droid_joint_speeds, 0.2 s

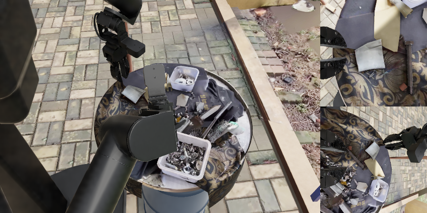R joints -32 -43 44 -129 -15 51 58, 340 10 190, -6 72 -69, 100 10 2, 31. L joints -11 67 -26 -128 108 86 48, 227 286 70, 4 -2 -100, -66 -75 -1, 20. Camera 327 -510 824, 4 64 -77, 100 -6 0

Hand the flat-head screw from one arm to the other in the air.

[-0.13, 0.06, 0.12, 0.11, 0.03, -0.04, 0.14, 0.72, -0.41, 0.05, -0.52, 0.09, 0.14, -0.09, 0.13, 0.82]
